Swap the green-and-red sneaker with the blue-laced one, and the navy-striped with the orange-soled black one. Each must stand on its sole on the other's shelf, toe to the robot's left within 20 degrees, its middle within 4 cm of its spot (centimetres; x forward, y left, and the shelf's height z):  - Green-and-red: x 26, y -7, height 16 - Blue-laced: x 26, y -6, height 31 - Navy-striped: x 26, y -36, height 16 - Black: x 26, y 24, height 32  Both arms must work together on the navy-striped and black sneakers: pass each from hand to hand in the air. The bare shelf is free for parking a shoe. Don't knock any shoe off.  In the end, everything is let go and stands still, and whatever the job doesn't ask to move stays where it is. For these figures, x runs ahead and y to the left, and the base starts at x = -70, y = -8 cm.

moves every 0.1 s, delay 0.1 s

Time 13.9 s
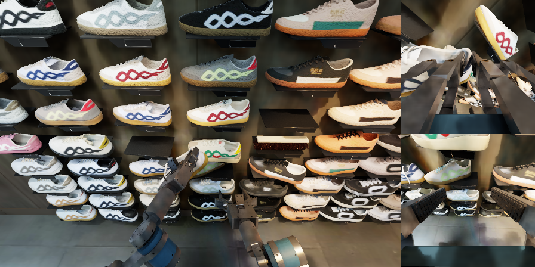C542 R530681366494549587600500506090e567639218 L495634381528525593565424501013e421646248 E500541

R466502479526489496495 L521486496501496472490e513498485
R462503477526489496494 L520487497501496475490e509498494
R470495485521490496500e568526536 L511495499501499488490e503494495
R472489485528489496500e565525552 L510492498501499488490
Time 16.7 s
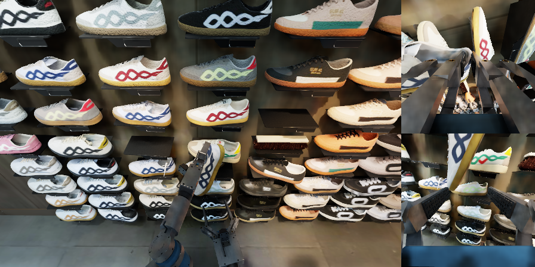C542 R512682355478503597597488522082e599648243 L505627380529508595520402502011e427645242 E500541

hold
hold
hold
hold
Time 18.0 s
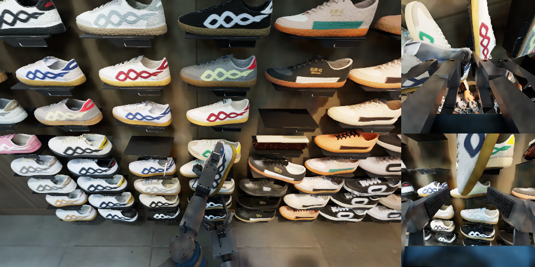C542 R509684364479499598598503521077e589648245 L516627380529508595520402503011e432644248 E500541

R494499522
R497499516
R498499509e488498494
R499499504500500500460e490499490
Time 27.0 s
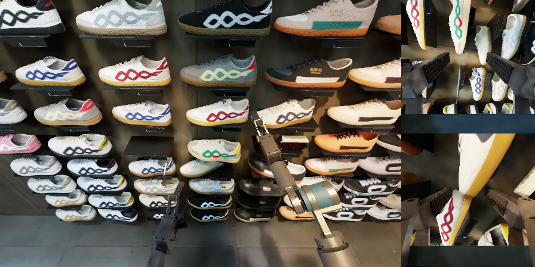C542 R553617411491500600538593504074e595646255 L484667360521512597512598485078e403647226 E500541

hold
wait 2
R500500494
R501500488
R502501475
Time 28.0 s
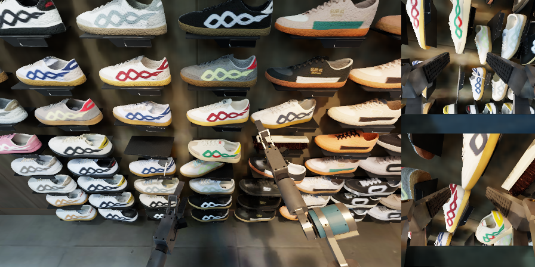C542 R554618393492501600539592502077e596647240 L484667360521512597512598485078e403647226 E500541

R528540477487507485500
R534547486485509482491e487498487
R539553492483511479491e476499494
R539555493482511480489
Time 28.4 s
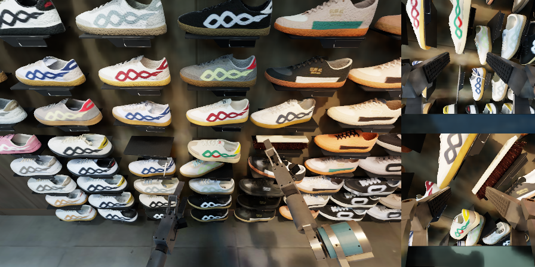C542 R568636384506520598560578480072e595646231 L484667360521512597512598485078e403647226 E500541

R538553494483511479494
R539552494483511479491
R538552493483511479494
R538552494483511479492
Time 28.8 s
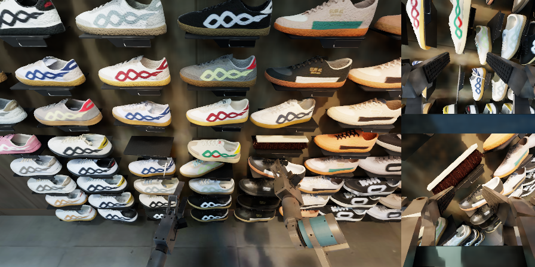C542 R586661382533538586575546451060e586646235 L484667360521512597512598485078e403647226 E500541

R538552494483511479494
R533543498485509481493e485497527
R527535502488507484500
R516521505493504491500
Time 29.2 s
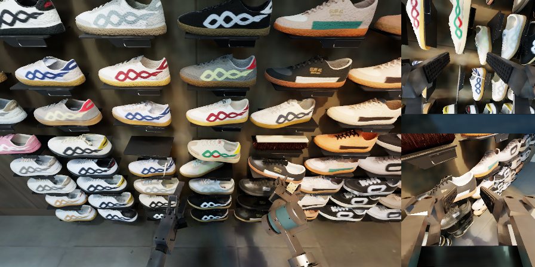C542 R602682380557544569574508433051e579645245 L484667360521512597512598485078e403647226 E500541

R507508507497502496500
R503502504
hold
hold
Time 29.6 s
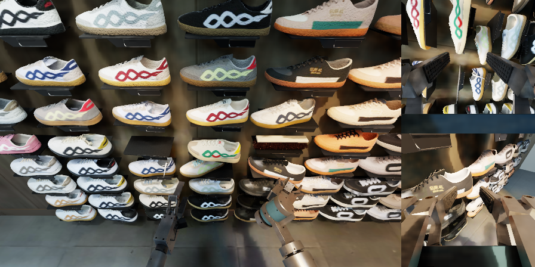C542 R605686382562543565572500431050e578645251 L484667360521512597512598485078e403647226 E500541

hold
R503497505
R507495509
R514493516499500500500
R520490522
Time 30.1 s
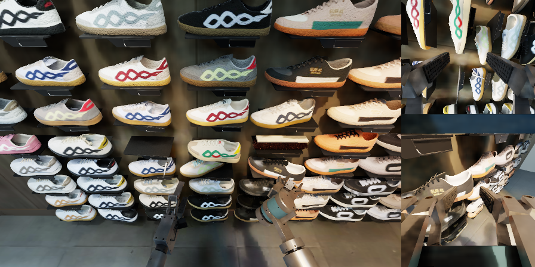C542 R607685385562543565572500431050e578644253 L484667360521512597512598485078e403647226 E500541

R522494524
R522501523
R520507520
R518510518
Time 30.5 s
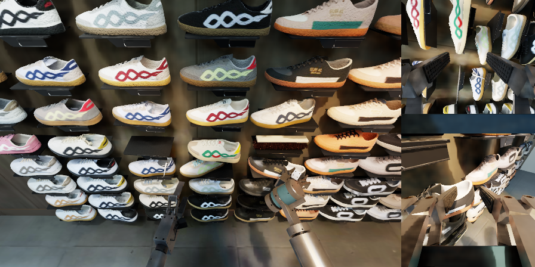C542 R616684394562543565572500431050e582643261 L484667360521512597512598485078e403647226 E500541

R516509514
R514508511
R509506507
R506503504
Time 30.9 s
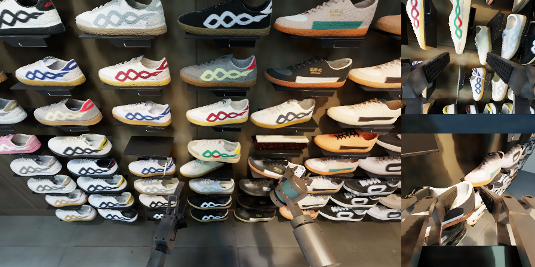C542 R622688400563543565572499431050e585642266 L484667360521512597512598485078e403647226 E500541

R503501502499500500460
R501500501499500500460
R500500500500500500464
R500500500500500500479
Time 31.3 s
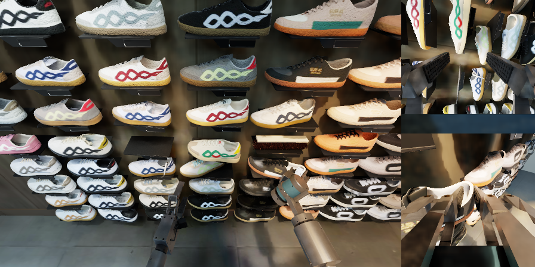C542 R623689401562544565572499431021e586642267 L484667360521512597512598485078e403647226 E500541

R500500500500500500481
R500499500500500500482
R500499500500500500483
R500500500500500500483
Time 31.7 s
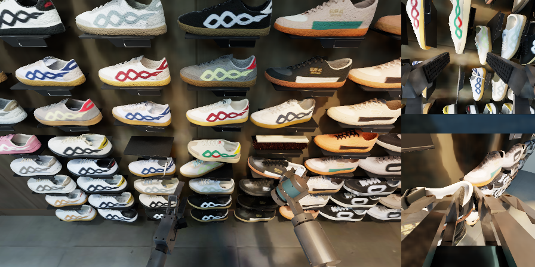C542 R623689401562544565572499431018e586642267 L484667360521512597512598485078e403647226 E500541

hold
R500496500
R500493499
R500489498501500502490
R500486499
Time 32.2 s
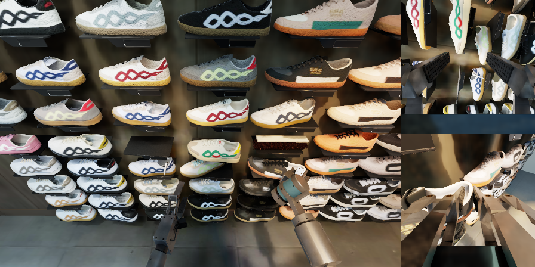C542 R623688400562545565573498431017e586642267 L484667360521512597512598485078e403647226 E500541

R500488499
R500491499
R501495500
R501498500
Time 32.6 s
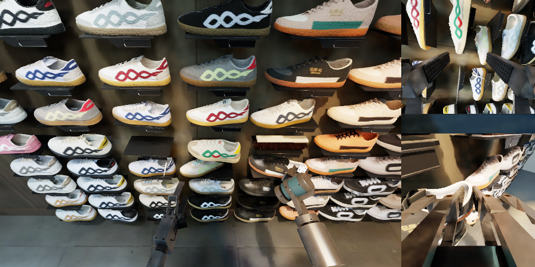C542 R623684400561545565573499431017e586643265 L484667360521512597512598485078e403647226 E500541

hold
hold
R500499497500500501490
R500499493501500502490
R500500481
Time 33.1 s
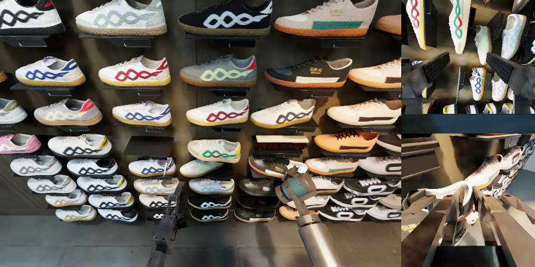C542 R623683399561546565573500432017e586643265 L484667360521512597512598485078e403647226 E500541

R500500471501501502490
R500500460
R500501451
R500502447
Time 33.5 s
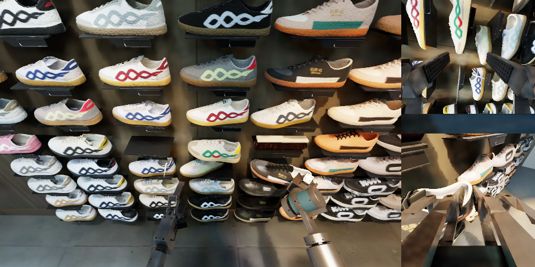C542 R623682385560546565572503431017e588645251 L484667360521512597512598485078e403647226 E500541

R501502445
R495500452499499501490
R489498459
R474493477498497501490
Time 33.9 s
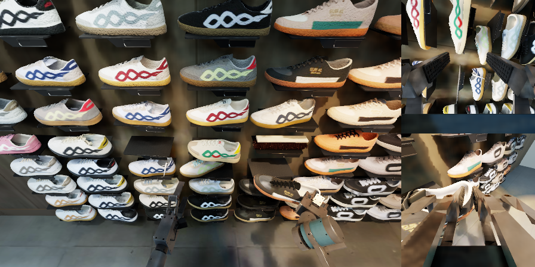C542 R622682363560547565573502431017e589646232 L484667360521512597512598485078e403647226 E500541

R461489492497496501490
R450484506497495502490
R443482514496493502490
R440481518496494502490
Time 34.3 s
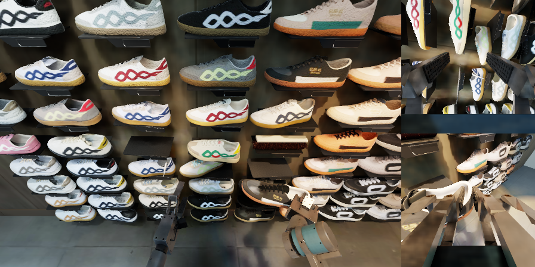C542 R604678361554551567578499437017e582645229 L484667360521512597512598485078e403647226 E500541

R441481518496494502490
R440481518496493503490
R441481517496493502490e480495535
R441480517496494502490e484494540
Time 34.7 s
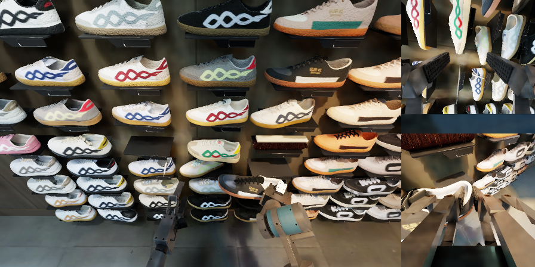C542 R582671367547557568583496445017e570643239 L484667360521512597512598485078e403647226 E500541

R441480518496493502490
R446481517497494502490
R451483514497495502490e486487537
R465487510498496501490e499492535
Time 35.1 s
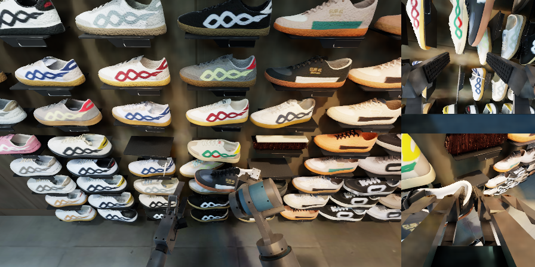C542 R555663374538563568589495454016e560639254 L484667360521512597512598485078e403647226 E500541

R478490508499497500490
R490495504
R497498501e502499507
Re504500505
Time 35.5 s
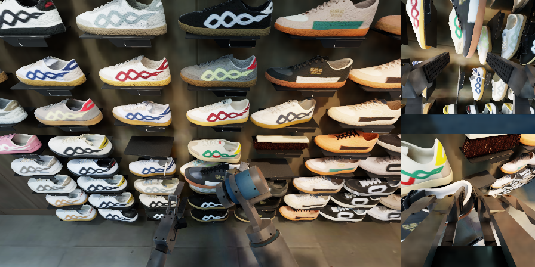C542 R546660377536564568590495458016e559637263 L484667360521512597512598485078e403647226 E500541

hold
hold
hold
hold
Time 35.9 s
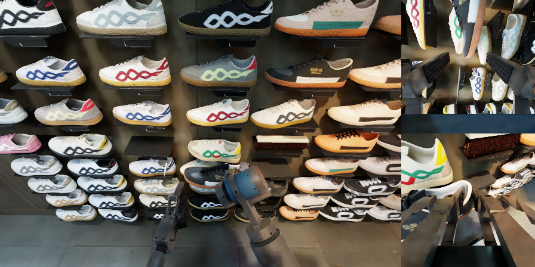C542 R546660377536564568590494458016e560637264 L484667360521512597512598485078e403647226 E500541

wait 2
L502502507501500500500
L503504515502500499500
L505505526504500499500
L507505535505500500500
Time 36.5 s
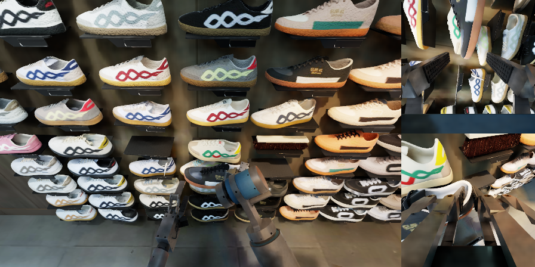C542 R546660377536564568590495458016e560637264 L485670364522511597513598486078e404647231 E500541

L507502535504500501492
L506500532502500500492
L505499522500500500494
L503499513
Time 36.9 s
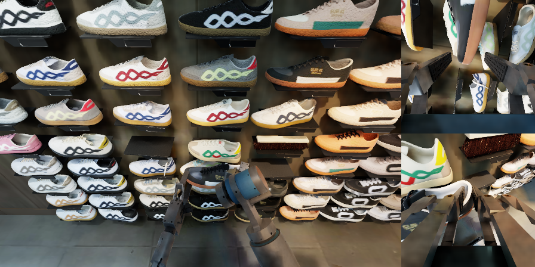C542 R547660377536564568590495457016e560637264 L487671378521506597513599491071e407648244 E500541

L501499506500500500460
L500499501500500500460e498499506
L500500500500500500460
L500501500500500500461
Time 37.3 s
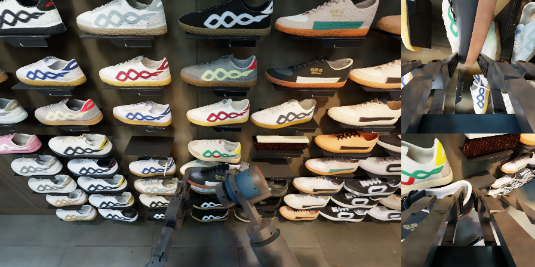C542 R547660377536564568590495457016e560637264 L488671380521507598513599490038e408647246 E500541

L500500500500500500463
L500499500500500500463
L500500500500500500463
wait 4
R501500500500500500522
R500500500500500500522
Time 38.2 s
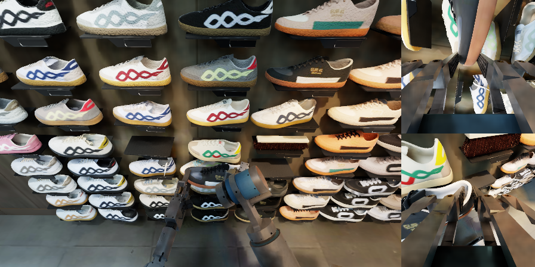C542 R547660377536564568590495457017e560637264 L487671380521507598513599490037e408647247 E500541

R500499500500500500518
hold
hold
hold
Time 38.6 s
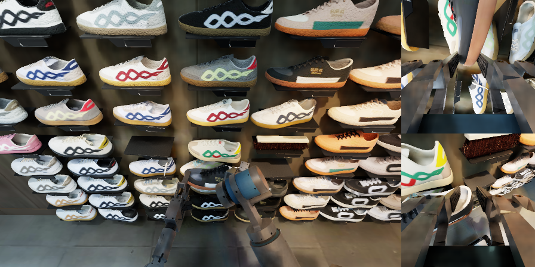C542 R547660377536564568590495457036e560637264 L487673380521508597511599489037e407647247 E500541

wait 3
R498495497
R496491493
R495482487e506499512
R494474484e509499517
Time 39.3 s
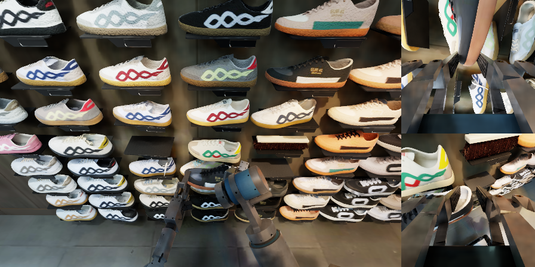C542 R546657376536564568590496457036e559636263 L487673380521508597512599490037e407647247 E500541

R508469492502496500500 L493498500
R522468499503494500500 L485496500
R538469507504493500500e540508513 L470494500501499500490
R547468513506491500500e551509515 L458492500501498500490
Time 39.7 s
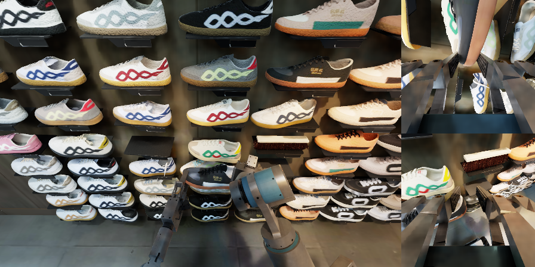C542 R548644372532562572592496462036e564637268 L485671380522507597513599490037e405647246 E500541

R552468516506491499506 L447489500501498501490
R552468516505491499506 L440488500501498501490
R551467516506490500506 L437488500501498500490e450489493
R552467516506490500500 L438487500501498500490e449485495
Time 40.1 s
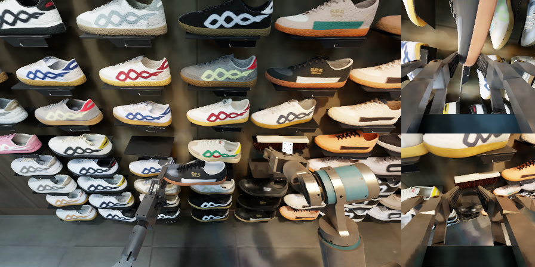C542 R571629379519555581598498478040e588640273 L460666380518505598513599492037e386645240 E500541

R552467515506491500500 L437488500501498501490
R551467515506491500500 L437488500501498501490
R552467516505491500505 L437487500501498501490
R551467516505490500505 L438487500501498501490
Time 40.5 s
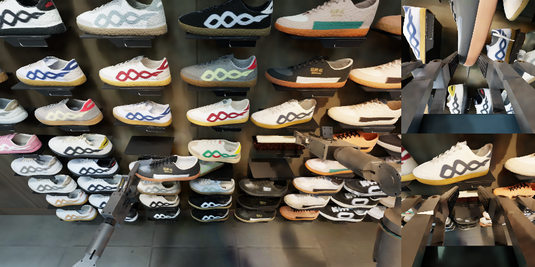C542 R593614386506548588600499493043e609638274 L432660380515504599514599494037e366637237 E500541

R543472516505492500500 L446489500501498501490
R535478516504494500500 L453490500
R520487512502497500500 L467493500501499501490
R509494509501499501500 L479496500
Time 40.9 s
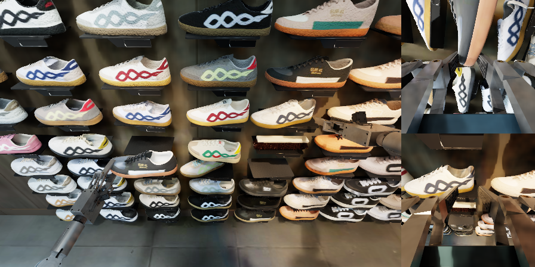C542 R610604393497542591600498505046e623634274 L410655380512502599513599496037e351627236 E500541

R502498505 L490498500
L497500500
hold
hold
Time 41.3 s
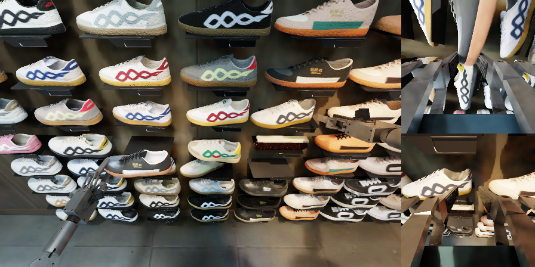C542 R611604395495542591600499505046e624633275 L407655380512502599513599496037e348625236 E500541

L498499506
L496499512499499499490
L496499526
L497499537500500499490
L499497544
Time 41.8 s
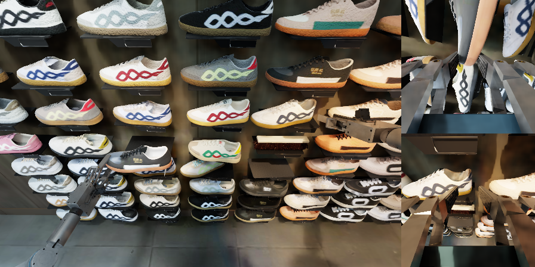C542 R611604395495542591600499505046e624633275 L405655388512503599514599495037e350626241 E500541

L500498549
L500499547
L500500544
L501506534
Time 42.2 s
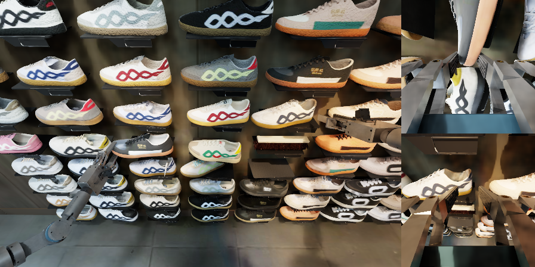C542 R611604395495542591600499505046e624633275 L404656408511503599514599495037e354628255 E500541

L501509524
L500511513
L500510506
L500508502
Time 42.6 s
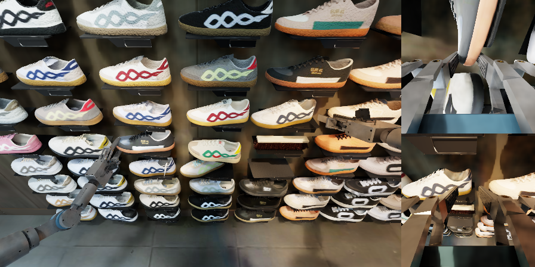C542 R611604395495542591600499505046e624633275 L404659416511502599515599496037e358628264 E500541

L500505500
L500503500
hold
hold
